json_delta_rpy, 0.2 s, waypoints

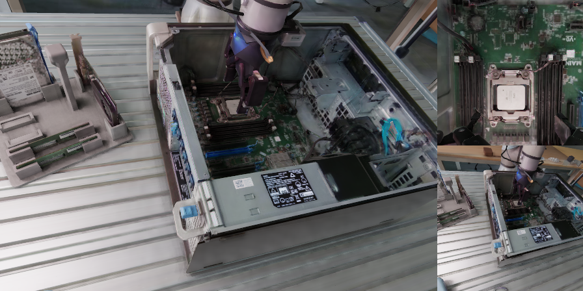R 342 -35 76, 0 0 -100, 100 0 0, 87. Camera 737 -264 497, -52 30 -80, 27 95 18

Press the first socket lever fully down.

{"arm": {"position": {"x": 0.6, "y": 20.6, "z": -25.0}, "rotation": {"roll": -0.2, "pitch": 0.4, "yaw": -0.7}}}
